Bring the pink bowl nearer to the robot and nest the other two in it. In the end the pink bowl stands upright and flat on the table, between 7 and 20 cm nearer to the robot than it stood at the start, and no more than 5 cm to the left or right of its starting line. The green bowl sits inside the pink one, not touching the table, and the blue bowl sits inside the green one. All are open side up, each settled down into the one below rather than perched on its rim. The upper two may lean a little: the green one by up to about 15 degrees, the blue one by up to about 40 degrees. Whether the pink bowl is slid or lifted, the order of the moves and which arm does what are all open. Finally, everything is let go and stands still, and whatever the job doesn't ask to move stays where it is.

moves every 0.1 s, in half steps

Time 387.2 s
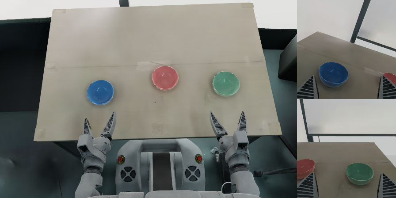C568 R579758340500535594600499501119e558721177 L448760338499536593594468513119e466722175

R506502507497500501460 L511502515497504501460
R514506514497500503460 L525506529495508502460
R529508535492500505460 L551510563492516505460e430608576
R543514549489500506475 L571512588487522506475e416650633
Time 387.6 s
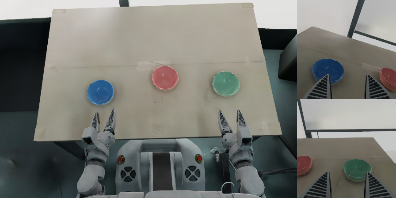C568 R584761344499540592600501500061e561732186 L455764345505542591595470509060e459735185

R553514572486500509484e550656653 L588508610486530508483
R563518587483500511500e573658703 L589504618488530508500
R569522598483500511500 L586508620489530506500
R567520603482500512500 L589508618489530506500
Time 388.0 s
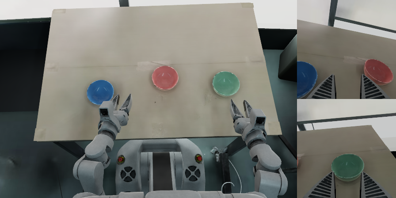C568 R596769358496552585600509499050e575757219 L474767365521550584596472492049e447758224

R564528600480500512500 L577520616486528509500e354494714
R574536597479500509500 L579534623480530514500e367470731
R575550594477502508500e642468615 L583546640477534515500e395450747
R576550592478504506500e605464610 L572546651479532515500e423428741
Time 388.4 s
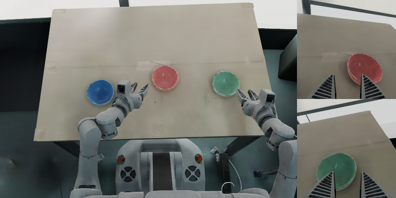C568 R606777373492562578599516497050e598757242 L491775380534560572594473478049e430757254

R541544570483500504500 L547538632486524514500e447418685
R525536553490500505500 L541538604490520509500
R508524533494500504500 L521530568494512504500
R505516521495500502500e531482510 L506520545497506503500
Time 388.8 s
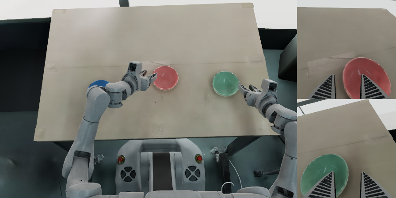C568 R612786384490569571598519495050e605753254 L501784399541569560591477465049e423743283

R500506511e527484498 L500510522e477468525
R507502503 L496500509e480476514
L488496508
R496504499 L497500503
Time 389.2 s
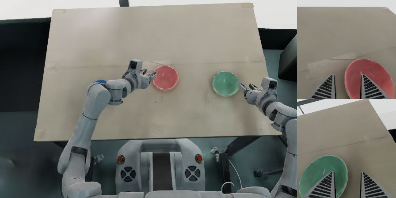C568 R612786385489570571598520495050e609751255 L501785402540569560591478464049e421739286

R496504499
hold
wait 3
R498522510 L506522507
R496542522 L511544511
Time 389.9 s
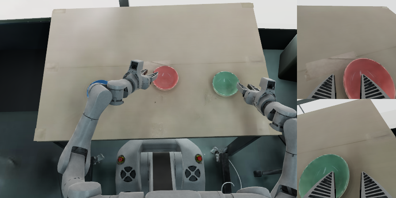C568 R611789386489570570598520496050e609751254 L503788403541569559591477464049e421739287

R500550528 L511554517e492488510
R500548532e519488495 L512556520e497488514
R502530529e523486496 L502536522
R508516518 L502520516
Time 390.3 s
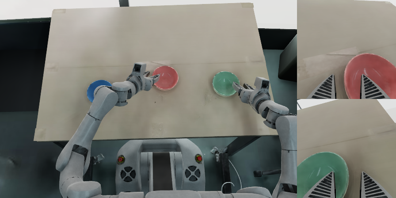C568 R610798391489570570598520496050e611750254 L505798405541570559591477465049e420738288

R505506508 L503506508
R502498507 L503502503
R504494506
R502494505
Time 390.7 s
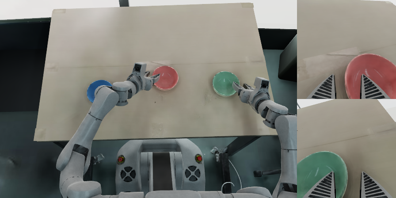C568 R610799392489570570598520495050e612750254 L505799406540569560591477465049e421738289

R503496503
R503496503
R501496503
R501496503
hold
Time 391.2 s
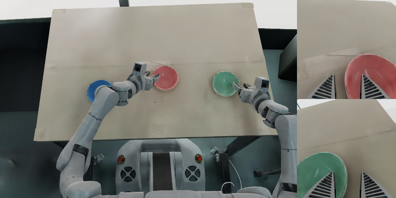C568 R610798392489570570598520495050e612750254 L505799406540569560591477465049e421738289

hold
hold
hold
R500500500500500500460 L500500500500500500460
R500500500500500500460 L500500500500500500460
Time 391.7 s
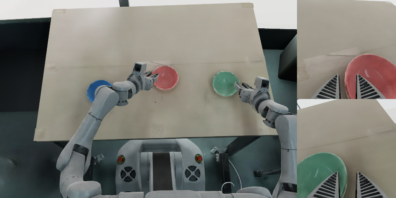C568 R610798392489570570598520495019e612750254 L505799406540569560591477465019e421738289

R500500500500500500469 L500500500500500500469
R500500500500500500495 L500500500500500500494
L500500500500500500495
L500500500500500500495
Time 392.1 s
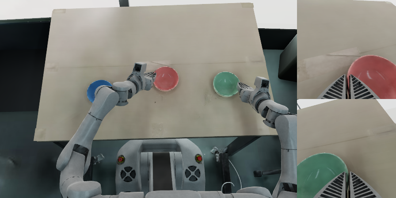C568 R610798392489570570598520495005e612750254 L505799406541569560591477465005e421738288

hold
R493472497500498500496 L501486487
R486446492500494500496 L499472474
R452426479502490501496 L503476437
R422424463502486501496e518488492 L504486407
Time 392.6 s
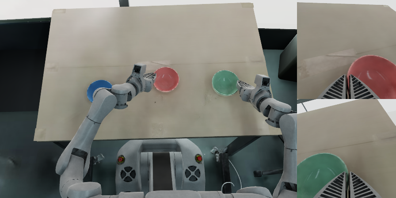C568 R604787389485570570598520500005e612749255 L505792400540568561591478465005e419740284

R397440451500484500496e516490481 L504502390e469520430
R399460445499486497496 L503514387e466512427
R390474442500486500496 L496522406
R382482439500486500496e511494466 L497530419
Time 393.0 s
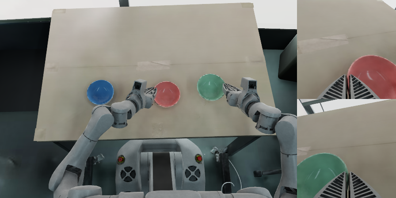C568 R583778379479569569597520510005e613749252 L506794381541569560591478464005e414743271

R404494450497488501496e528480468 L499530448
R437500463498492499496 L496528473
R471502480 L498514489
R485504490e512492492 L500506494
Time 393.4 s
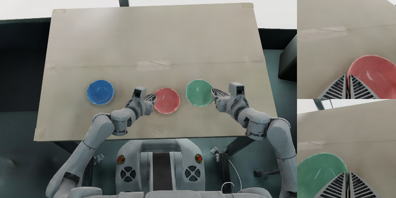C568 R572777374476569568597519515005e616747249 L505798376540569560591477465005e413744266

R495504496e511490494
R494506493
R494506493
R493504495
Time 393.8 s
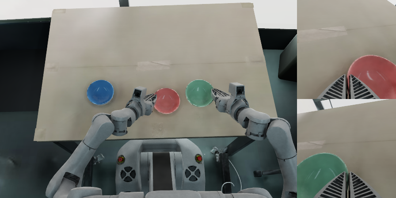C568 R572777374476570568597519514005e617746248 L505798376540569560591477465005e413744266

R495502496
R497502497
hold
hold
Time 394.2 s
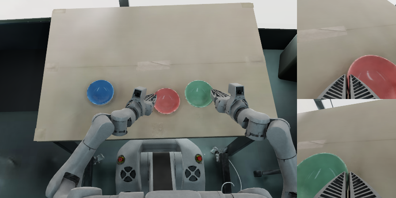C568 R571778373475570567597520515005e617746248 L505798376540569560591477465005e413744266

hold
L500498500500500500540
L500498500500500500540
Re521482495 L494472493500500500534
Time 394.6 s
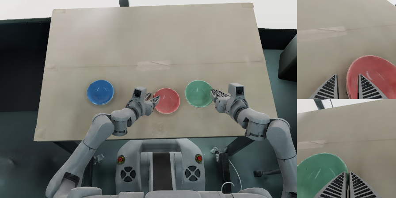C568 R571778373476570567597520515005e617746248 L505797376541569560591477465042e412743265

Re524478494 L488448487500500500511
R492502499 L451430477500496500505
R480500501500496500496 L417422470498492499500e446458468
R461494506502492501496 L388446469499486504500e430442449
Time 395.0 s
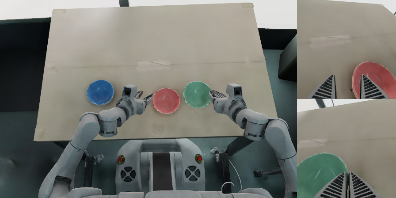C568 R568779373474570566597520516005e619744248 L493782372539568562592476469048e406739260

R445490509502490501496 L369466479500482504500
R428488513503488499496e510488540 L365486477497480501500
R421488516503488499496e509486549 L368498474496482500500
R422490519503488499496 L370506475496482500500e467452419
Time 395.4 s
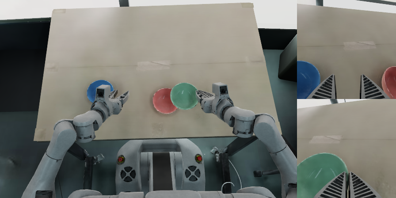C568 R552780373468571563595520526005e619744255 L465776371528568568596477483048e397730245

R421492521504488500496 L369510477496482500500e475456421
R430496520504490501496 L365518482496480500500
R438502521502492501496 L363524487496480500500
R454508519503494499496 L370538492496480500500
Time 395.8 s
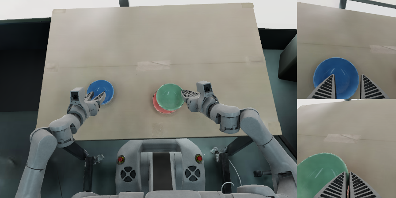C568 R536781374462570560592521534005e615746263 L438777370518568571597478496048e394724233

R467508517503494499496e494498521 L373546502496480499500
R481510510e505494510 L417548508496486499500e498492489
R495506513 L456548515496490499500e498496506
R505502510 L483526511
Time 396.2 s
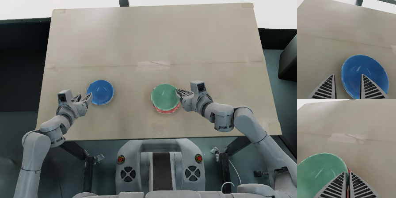C568 R531783375461570559591520537005e613746266 L423785372513570571597477505048e394724230

R506500507 L492504505
R508500507 L497498503
R508500507 L497498503
R509500506 L497498503
R509500506 L497498503
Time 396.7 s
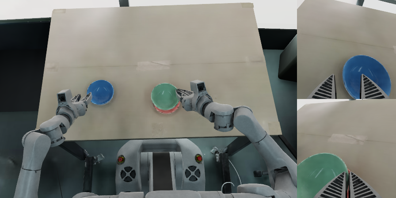C568 R532783376461570560591520536005e613746266 L423786372513570571597477505048e394724231

R507502503
R504502501
hold
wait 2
R500516500 L500522511
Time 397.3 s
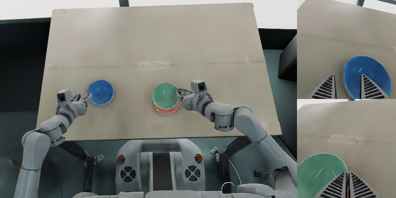C568 R532783376461570560591520536005e613746266 L423786373512570571597477506048e394724231

R500532500 L499544523
R499540497 L500552532
R500542496 L500548539
R499530497 L500532532
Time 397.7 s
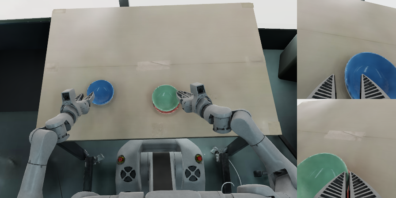C568 R532790376461570560591520536005e613747263 L423797378512570570597477506048e395726236

R499520497 L499514525
R498508499 L499504513
R498504499 L500500504
hold
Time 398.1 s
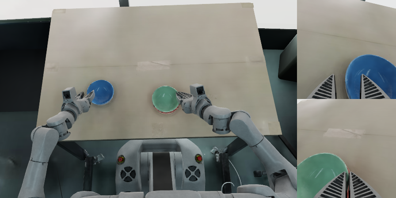C568 R532792376461570560591520536005e613747262 L423798380512570571597477506048e395727238

hold
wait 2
R500500500502498501536 L502500501500500500460
R500500500500498500536 L502500501500500500460
R503500499500500500527 L500500500500500500470
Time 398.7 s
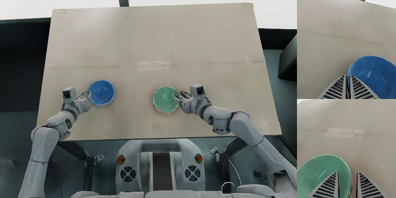C568 R532792376461570560591520536036e613747262 L423798380512569571597477506005e395727238

R502498501500500500506 L500502500500500500495
hold
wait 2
R503484497 L509474499500504500496
R507472492 L518448498500508500496
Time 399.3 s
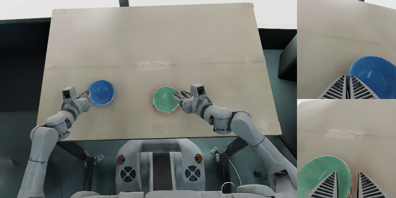C568 R532791376461570560591520536039e613747262 L423797380513569571597477505004e395727238

R520450476 L557426497500514500496
R534434462 L592422495499520502496
R553434446 L615430496501522503496
R566440436 L624444497502520501496
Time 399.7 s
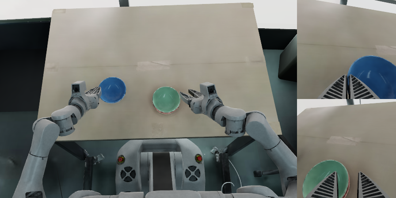C568 R541774370461568562591520536039e621741258 L443783379522570568597477493004e394725245

R567460427 L630456497502520501496
R561476425 L629460499502520501496
R541496439494498498500 L631464500502520501496
R523506453494498500500 L630468502504520501496
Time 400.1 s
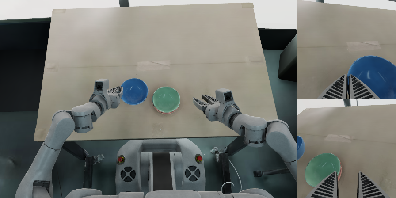C568 R553767360462569561591519536039e628735247 L469778377531571564595477480004e396727256

R508504475 L632474502504520500496e516502575
R501506487e507490488 L634478503504520500496e521504577
R496504494e508488495 L624486508504518500496
L622490507503518497496
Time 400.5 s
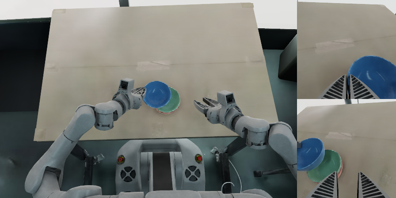C568 R553768357461570560591520536039e629734245 L493778375538570560592477468004e400729269

L585498507503512499496
L554500506502508501496
L522500504e504496517
L506498502e496490505
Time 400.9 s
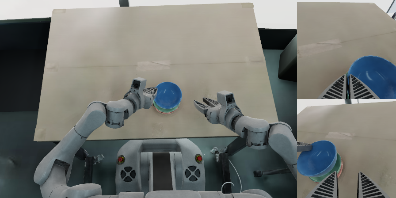C568 R553768357461570560591520536039e629733245 L506779376542570558590477462004e406732277

L497496503
hold
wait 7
L500514500
L500530500
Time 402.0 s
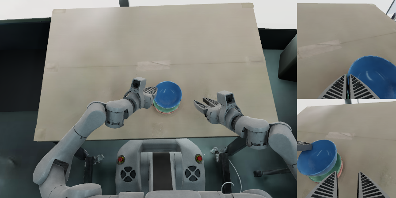C568 R553768357461570560591520536039e629733245 L506779376543569558589477461004e405731276

L496544499
L496548499
L494536498
L494526498
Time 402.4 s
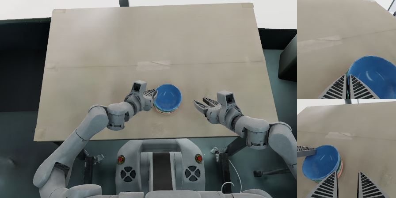C568 R553768357461570560591520536039e629733245 L506785376543569558589477461004e406733274

L495514502
L496510500
L495504502
L495504502
L496504500
L495504502
L497504501
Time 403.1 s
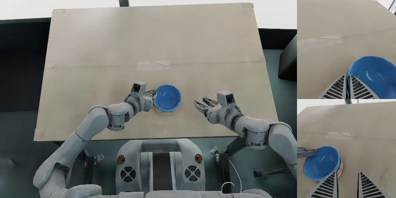C568 R553768357461570560591520536039e629733245 L506787376543570558589477461004e406733274

hold
hold
hold
L500500500500500500536
L500498500500500500536
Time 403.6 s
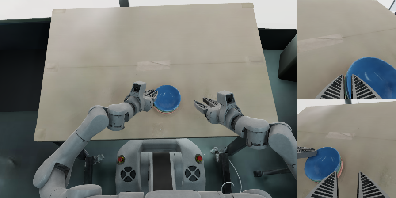C568 R553768357461570560591520536039e629733245 L506787376543570558589477462024e405733274

L495484496500500500526
L493470491500500500505
L479442472
L465422456
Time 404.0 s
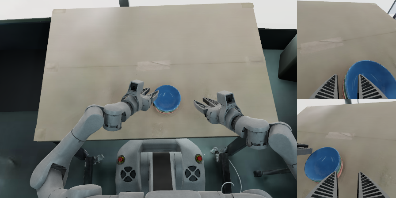C568 R553768357461570560591520536039e629733245 L503778373543569558590476463038e402730272

L448430441
L438446433
L452476442e446428440
L471494454e459434456
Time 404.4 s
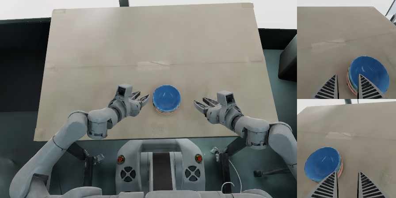C568 R553768357461570560591520536039e629733245 L493768364543569559590477462038e394720263

L483498476
L497504486
L505502493
L504500495
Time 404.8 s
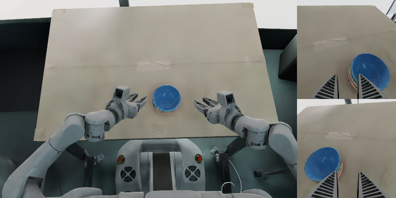C568 R553768357461570560591520536039e629733245 L491768362542570558590478462038e391716260

L504498495
L504498495
hold
hold
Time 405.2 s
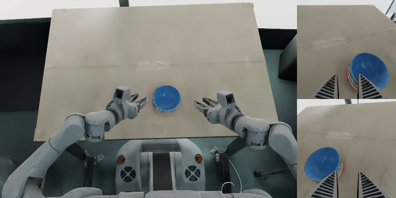C568 R553768357461570560591520536039e629733245 L491768361542570558590477462038e391715260

hold
hold
hold
hold
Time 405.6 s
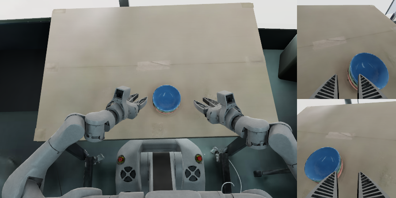C568 R553768357461570560591520536039e629733245 L491768361542570558590477462038e391715260

hold
hold
hold
hold
